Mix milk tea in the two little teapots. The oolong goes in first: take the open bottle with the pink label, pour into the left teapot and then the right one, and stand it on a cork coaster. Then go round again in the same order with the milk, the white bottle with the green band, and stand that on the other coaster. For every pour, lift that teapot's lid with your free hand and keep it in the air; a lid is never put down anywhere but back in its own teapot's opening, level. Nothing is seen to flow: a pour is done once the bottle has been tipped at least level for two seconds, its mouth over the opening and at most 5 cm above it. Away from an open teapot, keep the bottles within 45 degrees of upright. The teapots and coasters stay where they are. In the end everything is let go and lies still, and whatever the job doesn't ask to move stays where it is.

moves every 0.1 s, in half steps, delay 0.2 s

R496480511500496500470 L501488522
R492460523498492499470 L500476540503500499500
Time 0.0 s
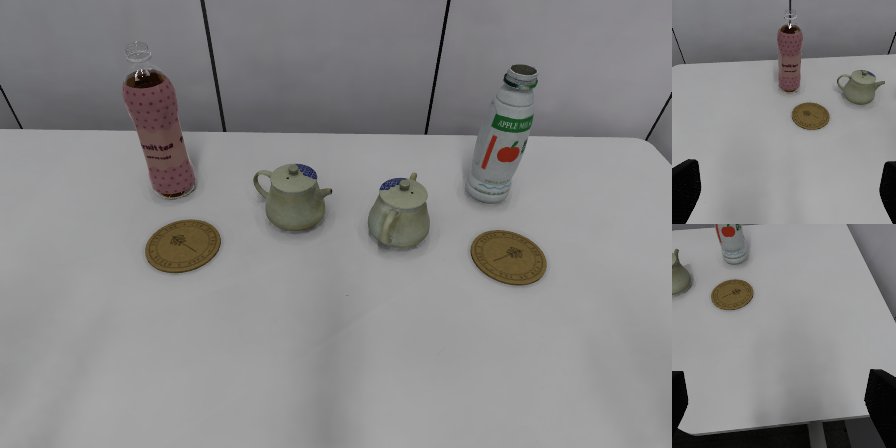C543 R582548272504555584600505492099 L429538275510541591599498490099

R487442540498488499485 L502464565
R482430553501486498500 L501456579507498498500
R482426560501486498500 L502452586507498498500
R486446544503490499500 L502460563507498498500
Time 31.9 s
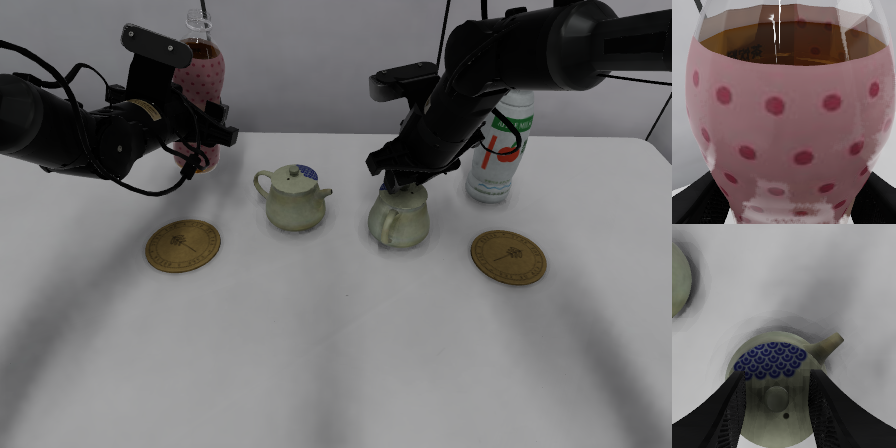C543 R523590370481590539591501542034 L456576392520531593594520473061

R501500498499500497473
R501500498498500499473
R501502498498500499487
R501504496498500499494
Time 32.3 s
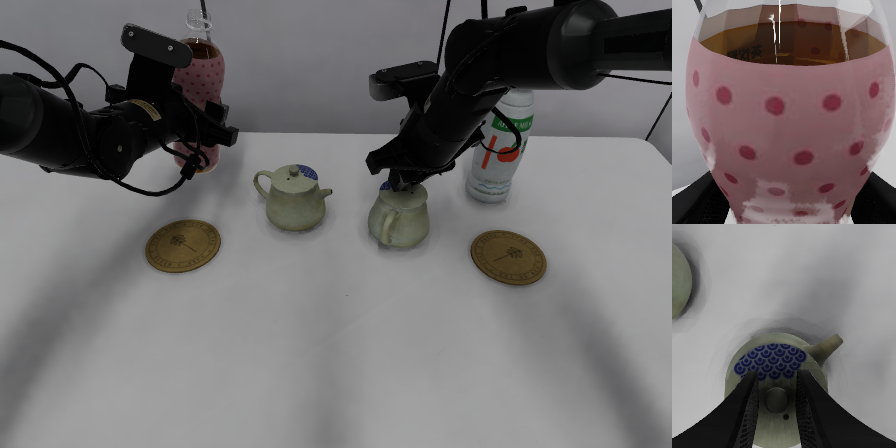C543 R523590370481590540591501542016 L456576392520531593594520473061

R501502498498500499495
R501502498498500499495
hold
hold
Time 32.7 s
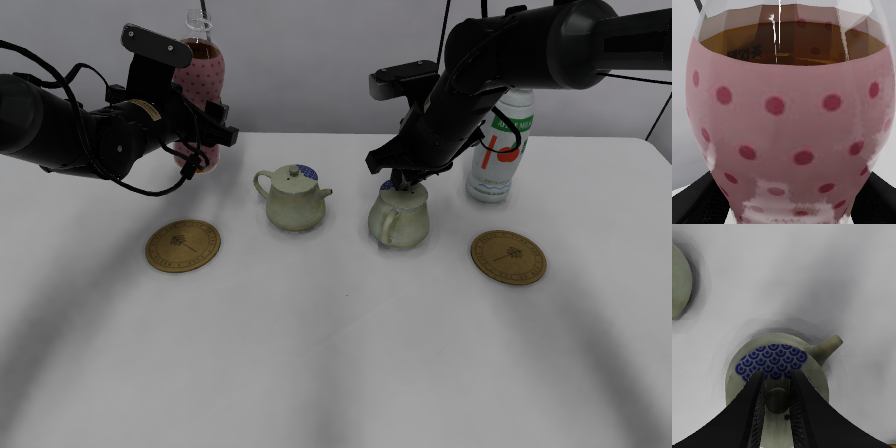C543 R523590370481590539591501542012 L456576392520531593594520473061

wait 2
R500500500 L519498511501506498490
R500498500 L538494523503510499490
R500496500 L562488534504518500490
R500494500 L580486536505522498490
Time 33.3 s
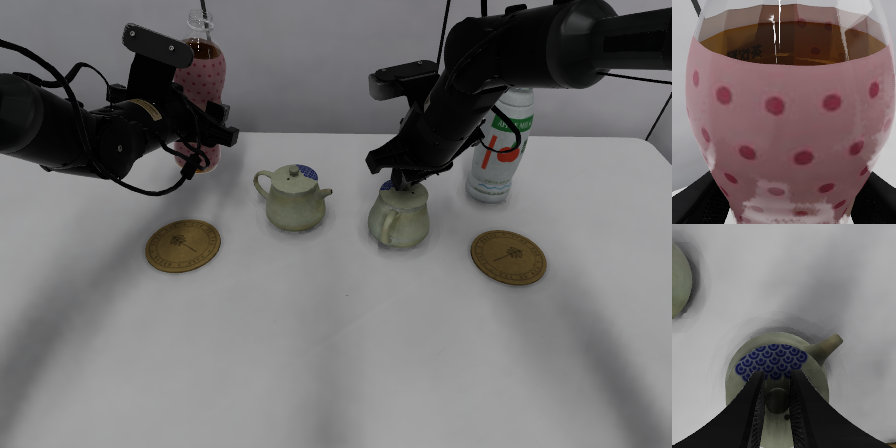C543 R523590370481590539591501542012 L457576392521531593594520472061

R499492502502500501490 L588486533505524498490
R499486502 L594488522504526500490
R499482502504500501490 L597488515504526501490
R499476504 L598486511504526501490
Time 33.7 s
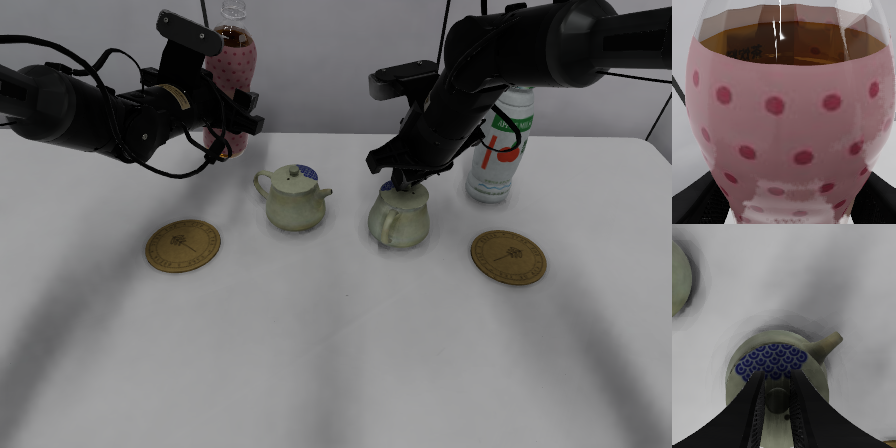C543 R523590369481590538591501542012 L468573399532528591590522462061

R499478502 L570490507503518499490
R504464501506502502490 L569490504504518500490
R507452498509502503490 L574490502504520501490
R510442497509502503490 L587488502503524503490
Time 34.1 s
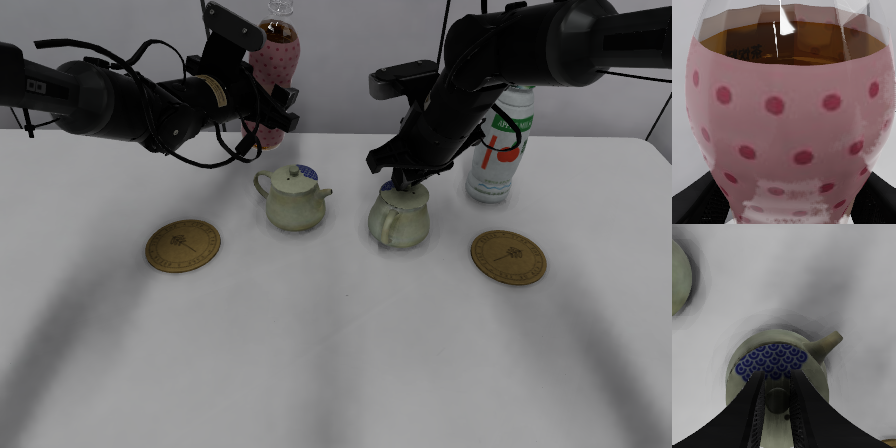C543 R524589369481591538591501542012 L481572400543527586583525450061

R509454499508502503490 L569490498501518503490
R528462487506504502490 L573490493503518503490
R548466473502508501490 L576490492504518506490
R562464465502510501490 L586490492504520508490
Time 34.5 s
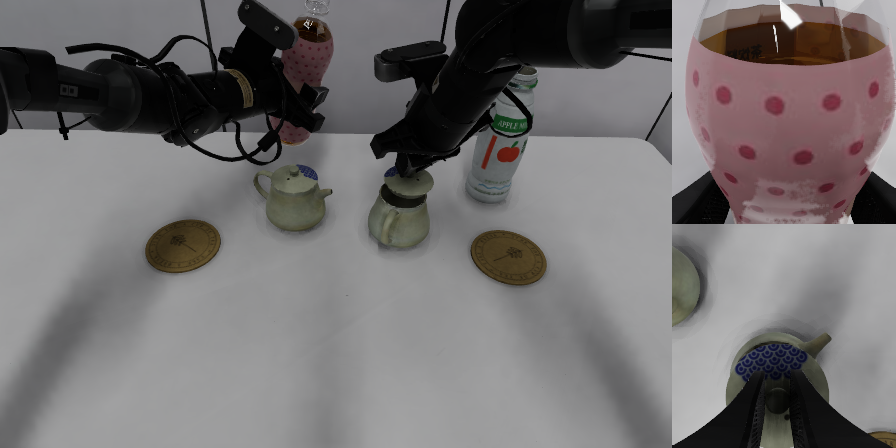C543 R525584369480589540591501542012 L492570400553526581576529441061

R544466480504508501490 L565492492502514505490
R542472479506508502490 L562492487504514506490
R539478476504508501490 L557492485504512506490
R542482473504508501490 L554490488504510506490
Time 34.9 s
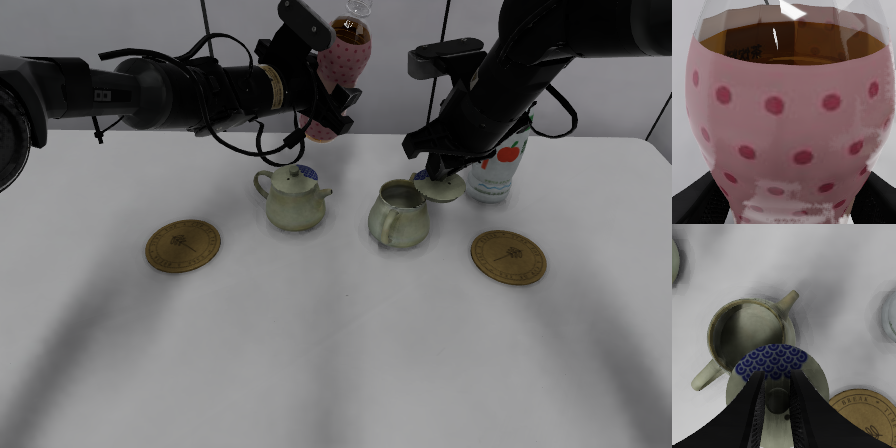C543 R533581363483590539593501538012 L504569398561526575567534434061

R537480480504506501490 L550492486504508506490
R529480485506506502490 L542492490502506505490
R523482489506504502490 L529492490501502503490
R518484492506504502490 L516494491499500502490
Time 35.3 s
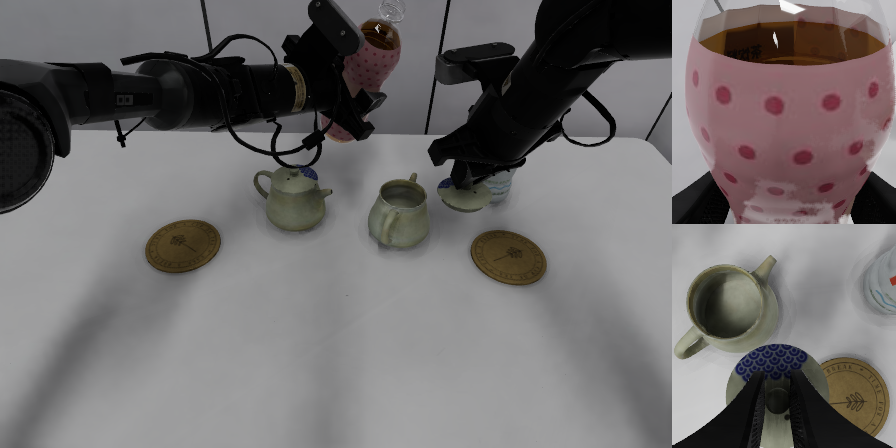C543 R540580358485591538594501534012 L513568395566526570559540430061

R515484493506504502490 L509494493499498502490
R513484494506502500490 L507494492499498502490
R513484494506502500490 L508492490501498503490
R512484496506502502490 L510486489
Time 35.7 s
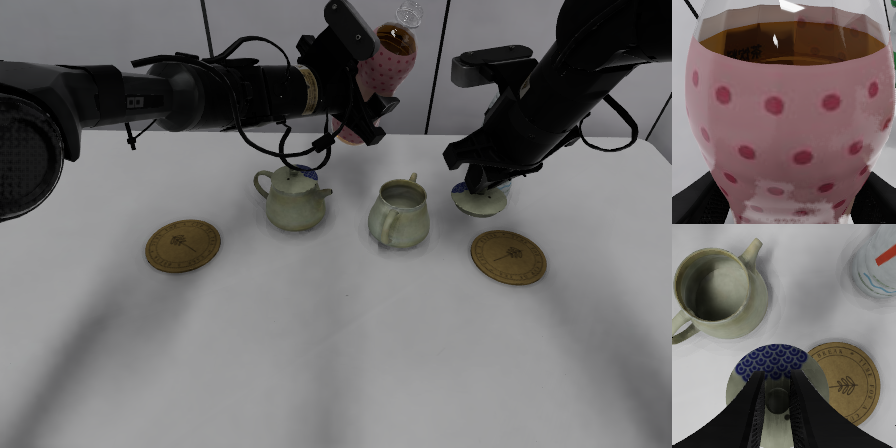C543 R543580356486592538595501533012 L516569393568527568555542428061

R512486496506502502490 L510484489502498501490
R508486501508502503490 L507484494
R503486503508502501490 L503486499
R500484504508500501490 L499488504499494497490
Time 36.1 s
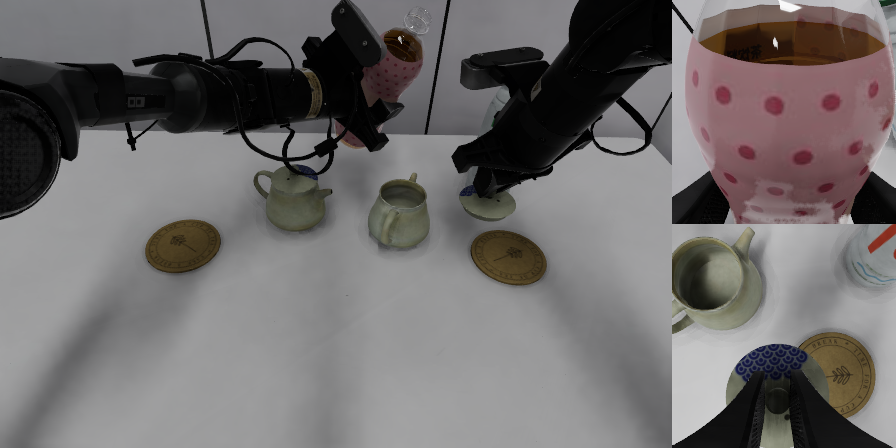C543 R545579354486592537595501531012 L518569391569528567552545427061

R500484506508500503490 L499488504500494496490
R500484506506500502490 L499488504498494495490
R498486506506500502490 L499490504497494497490
R500488504 L499490502
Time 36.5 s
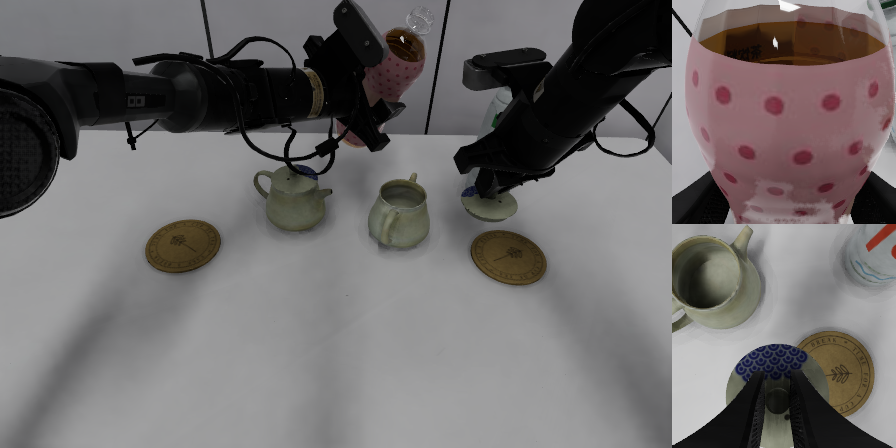C543 R545579354486591538595501531012 L518568391569528567552545428061

R499492504 L499492502
R500496500 L499494502
hold
hold
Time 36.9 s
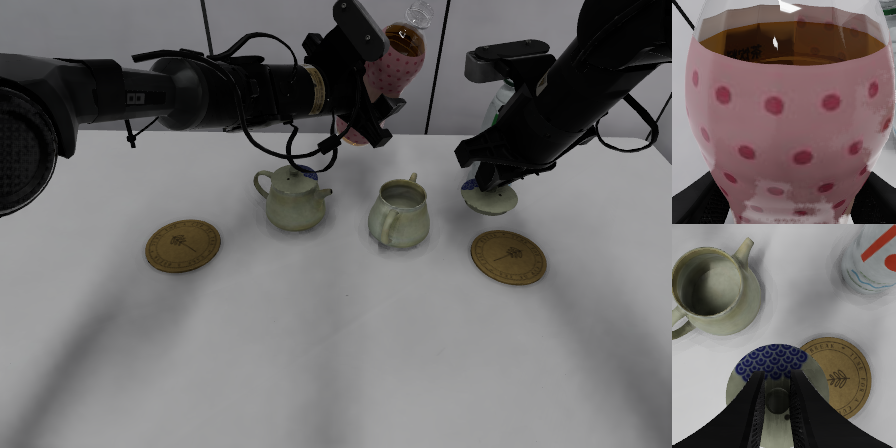C543 R545578355486590540595501531012 L518567391568528568555543428061

hold
hold
L500504500507502505490
L502508501513504511490
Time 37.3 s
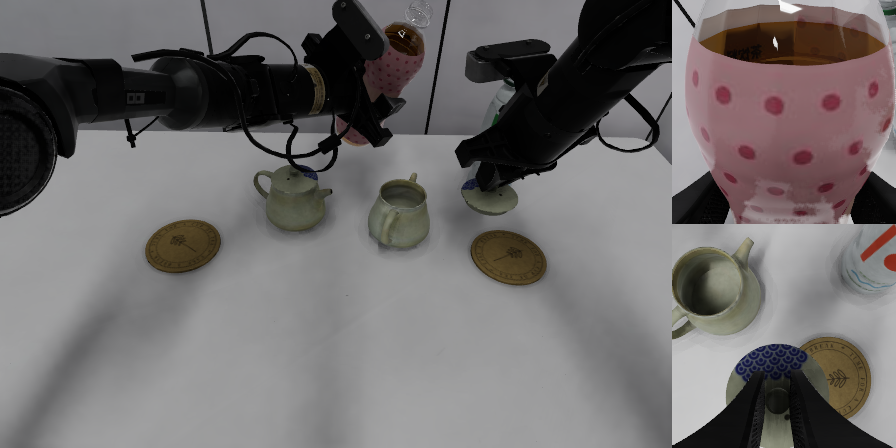C543 R545577354486590540595501531012 L518567391567528568555543428061

L501512503522508521490
L499518504528510528490
L497520508531512531490
L494520511533512531490
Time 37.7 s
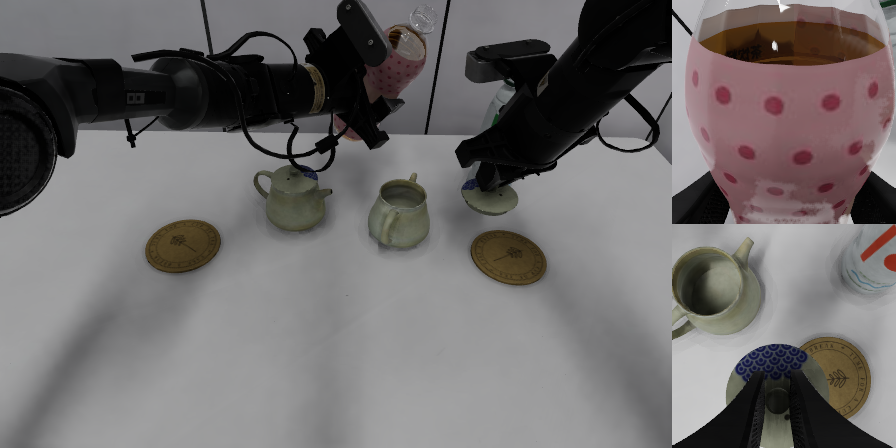C543 R545577354486590540595501531012 L518567391567527569549553431061

L492518516533512531490
L489514517535512532490
L489510517535512532490
L491510514535514532490
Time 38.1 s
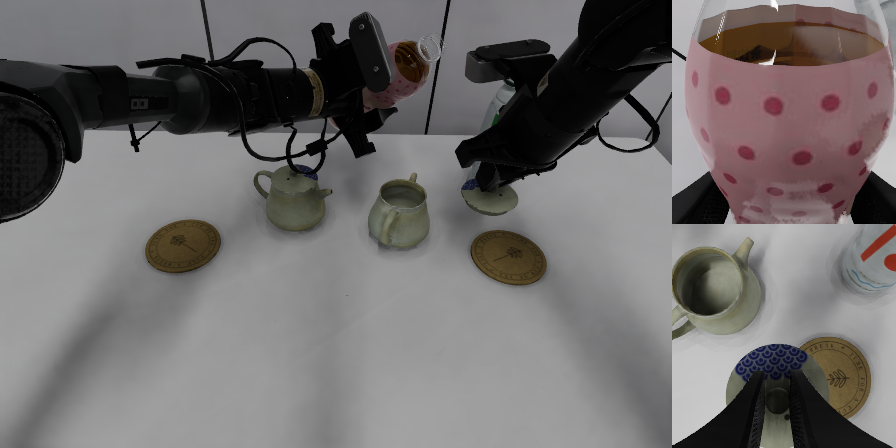C543 R545577354486590540595501531012 L517569393567527569533572440061

L493510512535514532490
L494512511535514532490
L497514509534514534490
L497514508534514534490
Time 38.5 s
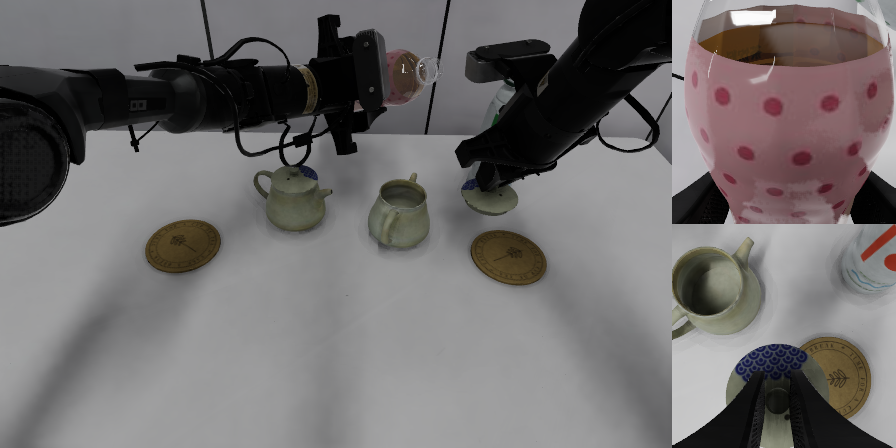C543 R545577354486590540595501531012 L515568395567526570515587454061

L497516508534512534490
L498514506534512534490
L499514504535512532490
L499514504533512531490
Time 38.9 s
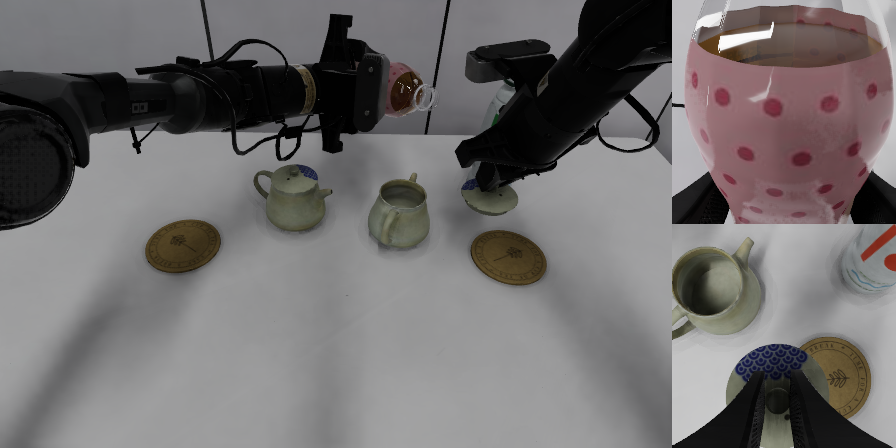C543 R545577354486590540595501531012 L515569396567525569493596471061

L500514504533512531490
L501514503533512531490
L502514501535512532490
L505514498535512532490
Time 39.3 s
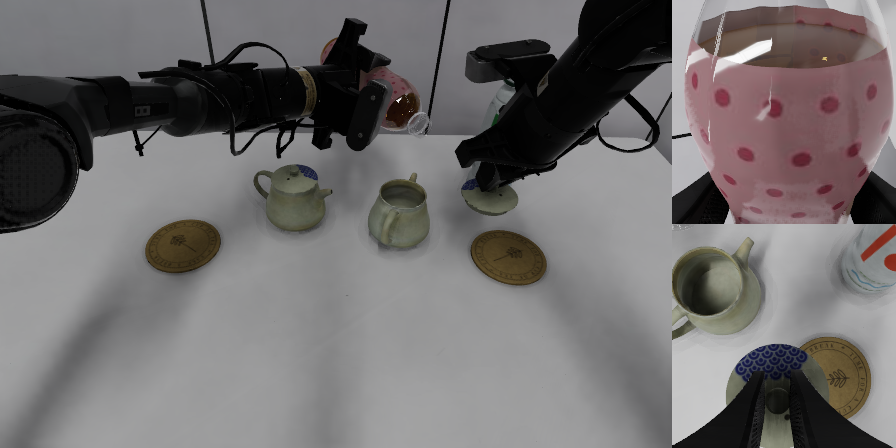C543 R545577354486590540595501531012 L515569397568525569474596491061

L507514498533510531490
L508516495531510531490
L509520493525510524490
L509520493520508520490
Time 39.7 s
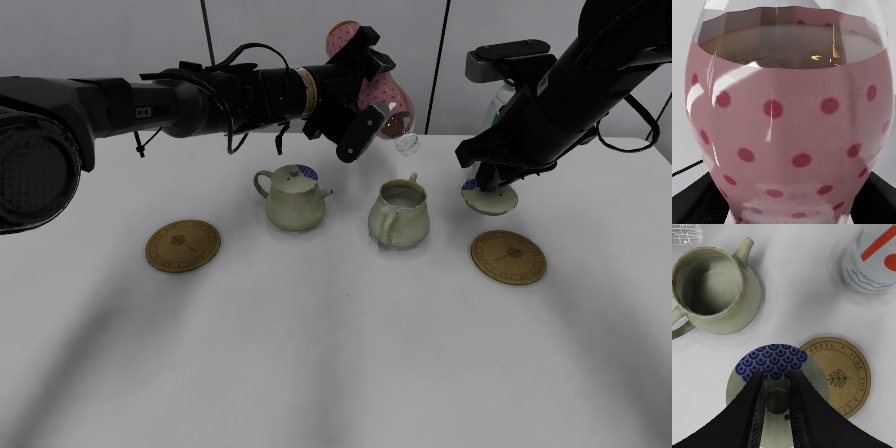C543 R545577354486590540595501531012 L515569397568524570456589513061

L507522494510506512490
L507524494502504505490
L504524495
L504524495
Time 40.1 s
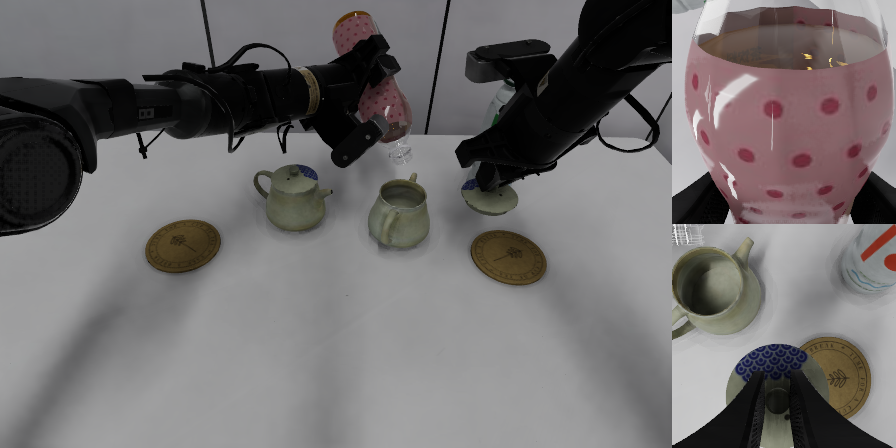C543 R545577354486590540595501531012 L516568397568522570447581525061

L504524495
L504522495
L504520495
L504514495
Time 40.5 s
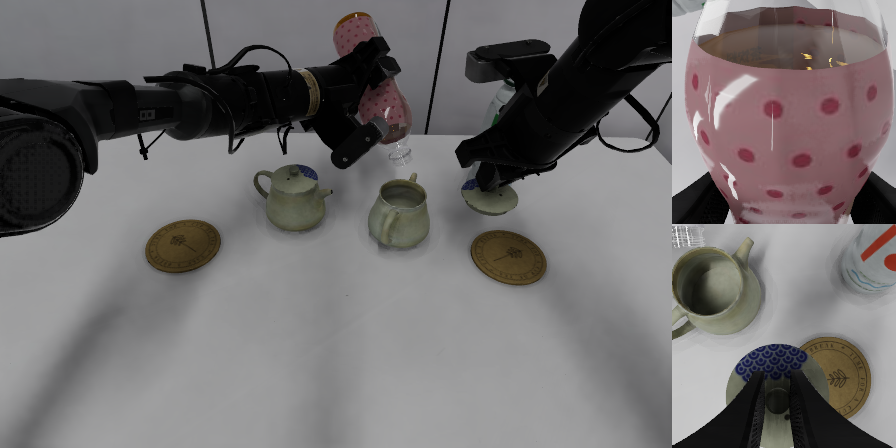C543 R545577354486590540595501531012 L516569397568523570447581525061

L503504497
hold
L500494500
L500494500
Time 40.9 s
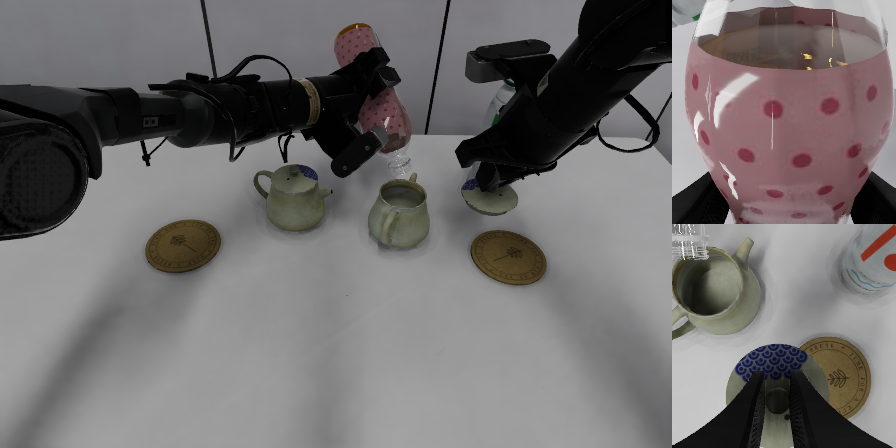C543 R545577354486590540595501531012 L517572396568524569447581524061

hold
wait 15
L499498502496498494490
L497498501489496490490
L495496502478494479490
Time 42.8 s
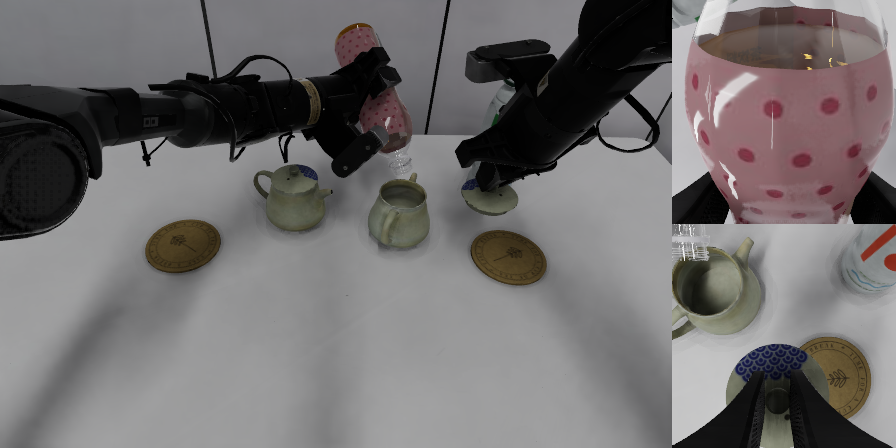C543 R545577354486590540595501531012 L517572396568524569448582524061

L492496505470492472490
L491496507467490469490
L488494508466490466490
L488490508466488466490
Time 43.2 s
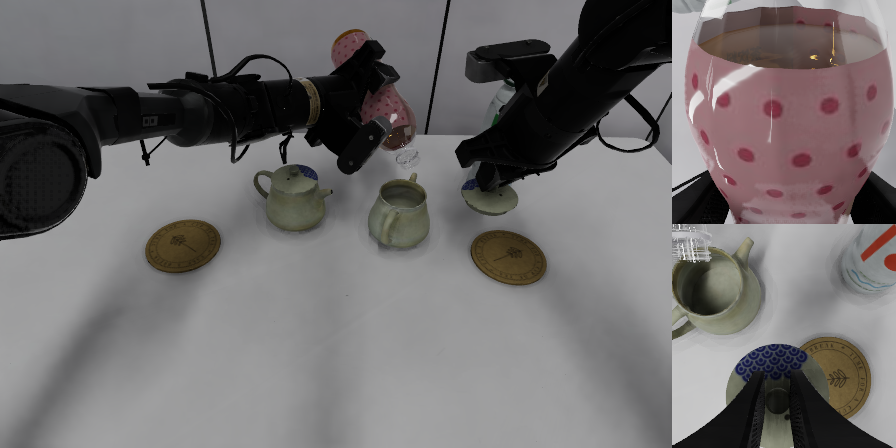C543 R545577354486590540595501531012 L517572396569525568457589511061

L488490508466488466490
L492488505466488466490
L492488505466488466490
L494488504466488466490
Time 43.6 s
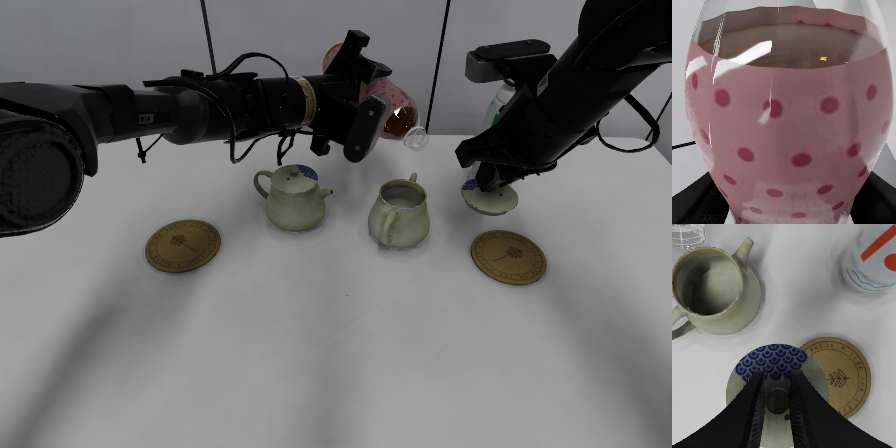C543 R545577354486590540595501531012 L515572396569525568474596490061

L493490502466488466490
L496492500466486466490
L496494499466486466490
L497498497464486465490
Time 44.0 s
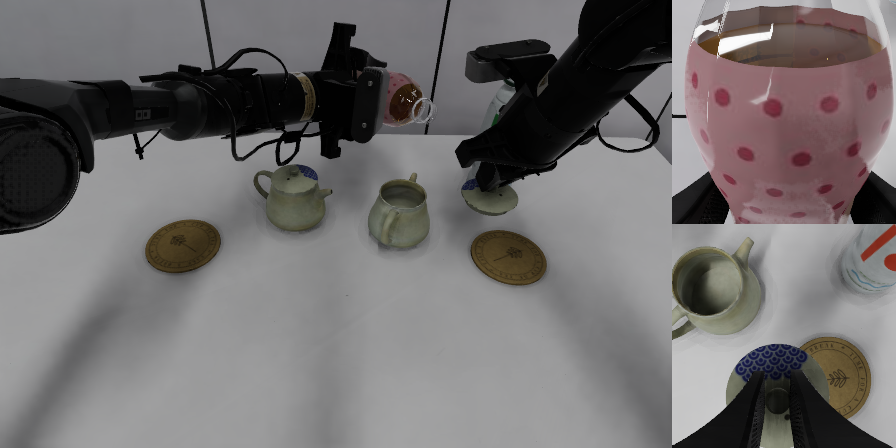C543 R545577354486590540595501531012 L516571396569525568492596473061

L500504494461486466490
L503506491459486466490
L507506488459486466490
L507504488461486466490
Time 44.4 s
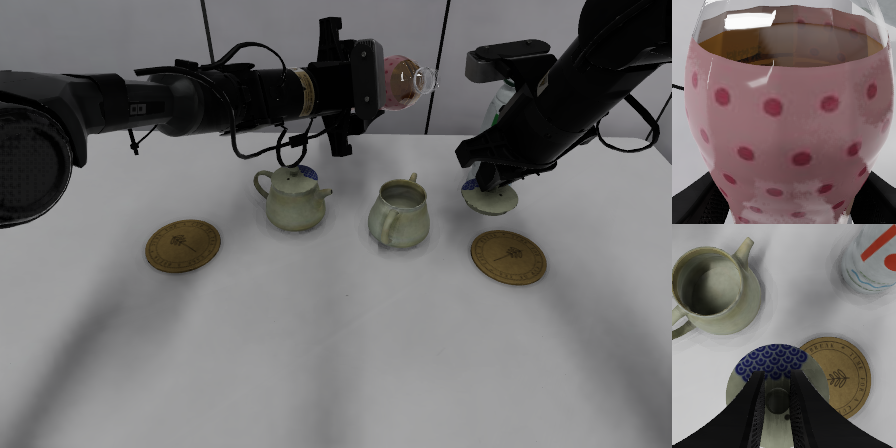C543 R545577354486590540595501531012 L515569395569525568514587454061

L507502488461486466490
L501494485461486466490
L495484485461486466490
R486500514502498501490 L478464483465486468490
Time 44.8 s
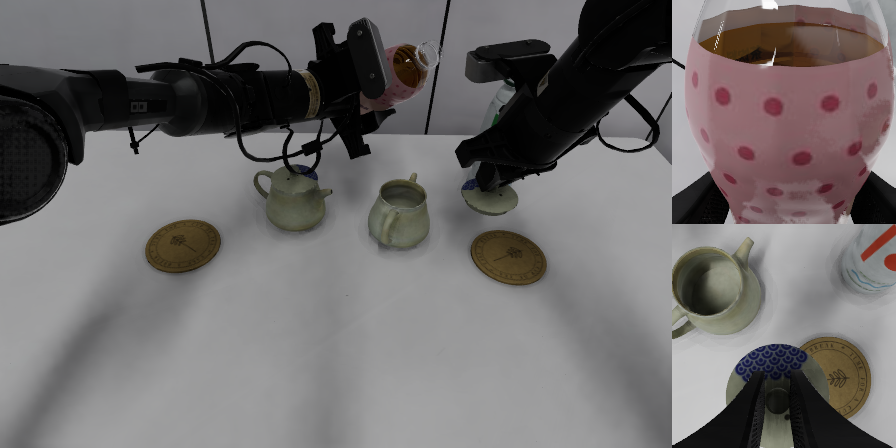C543 R545577354486590540595501531012 L517569393569526568533572439061

R471500526504496501490 L464446482468486471490
R467500531504494500490 L461448485476488478490
R449506539504492500490 L447460487479486482490
R435508544504490501490 L437478485479486482490
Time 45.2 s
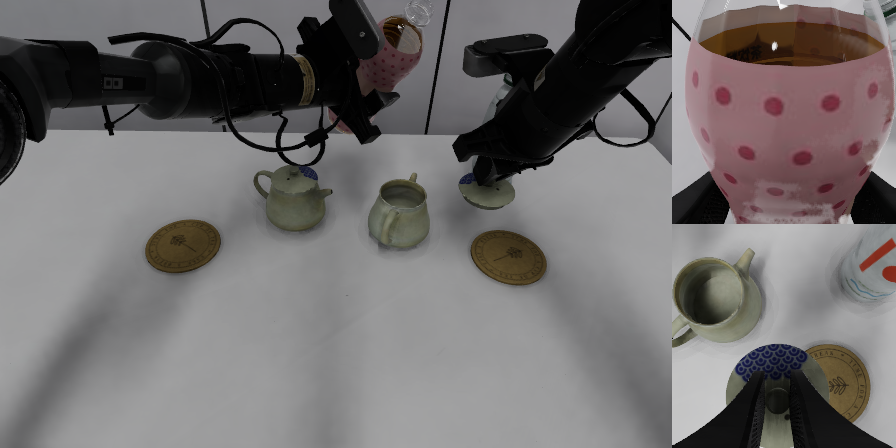C543 R543577357485590542595501532012 L515562389569526568550551430061

R424510551504488501490 L432492481477484481490
R446510536502492501490 L451502488482488485490
R446520531500492500490 L446504484485486484490
R439530531500492500490 L436502476484484479490
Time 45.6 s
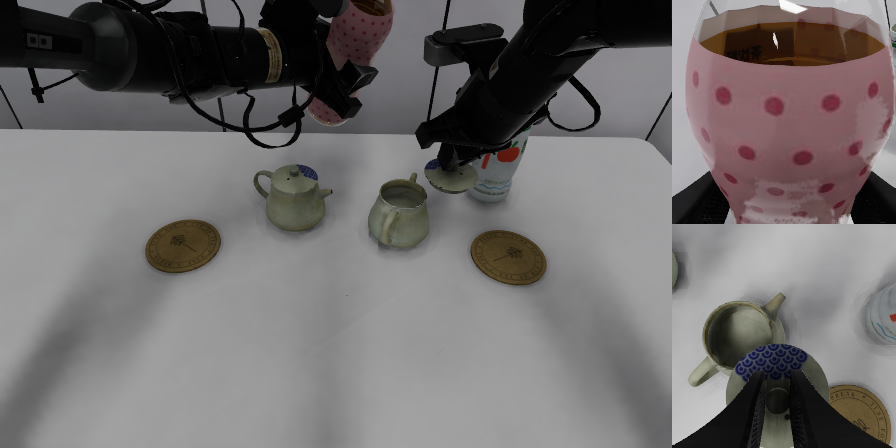C543 R534577364482588543593501537012 L506555386566526570560538430061

R439530531501490498490 L437502474484484479490
R456532520499494497490 L428504475488480481490
R478534509 L422506475488476481490
R490532505496498499490 L422510473489476483490
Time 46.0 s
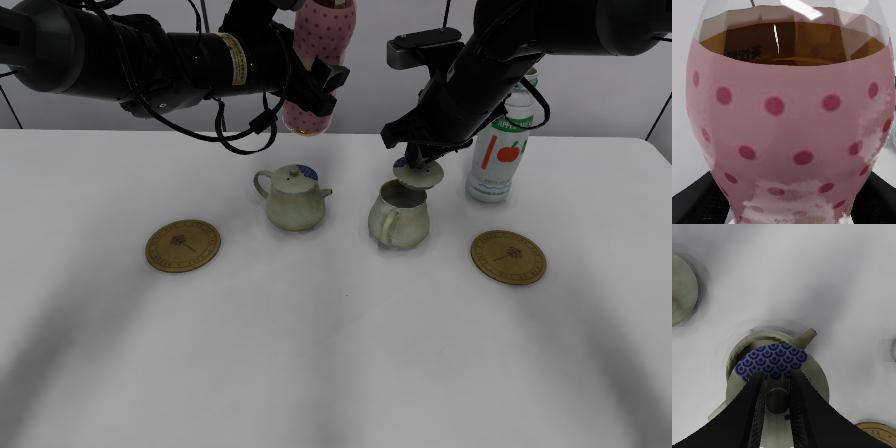C543 R526580369480588543591501541012 L496555382562526574570524433061

R492526504 L422516473491476484490
R493520506 L422520473493476485490
R493516506501500498490 L421522471494476487490
R493512506 L445516482497482490490
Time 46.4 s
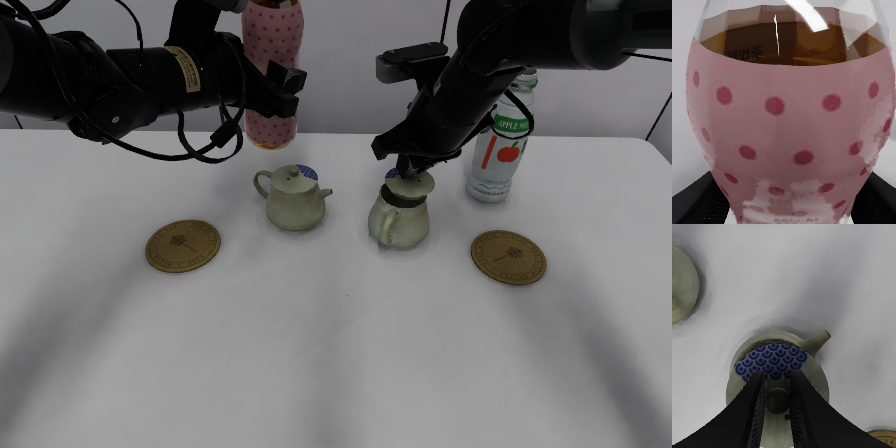C543 R524584369480589541591501542012 L483556377553527581581512443061

R492508505 L447520481498482493490
R493506506 L443526477498480493490
R492506505 L432534471498478493490
R493506506 L446528478498484495490
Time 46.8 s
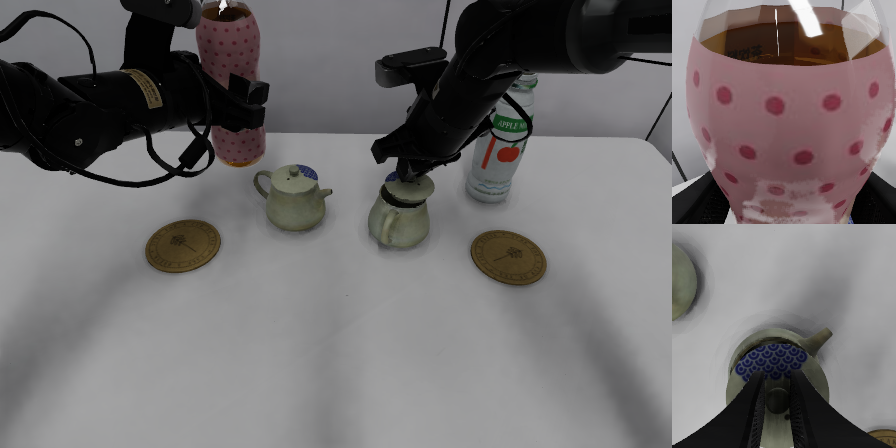C543 R524585369481590540591501542012 L474558373545527585588505452061

R493506506 L447536481499484497490
R493504506 L446544478501482498490
R493500506 L442554472501480498490
R496498505 L455546479500486500490
